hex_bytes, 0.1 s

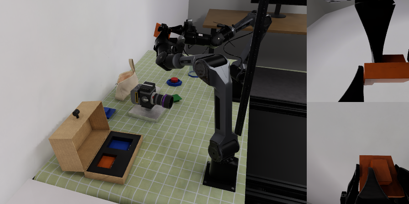R 61 379 1221, -98 -19 -2, -19 95 24, 41. L 39 370 1209, 3 -24 97, -19 95 24, 68. Camera 745, 0 52 86, 100 0 0

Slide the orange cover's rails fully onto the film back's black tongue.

805802806800800800962800800800800800800BB7
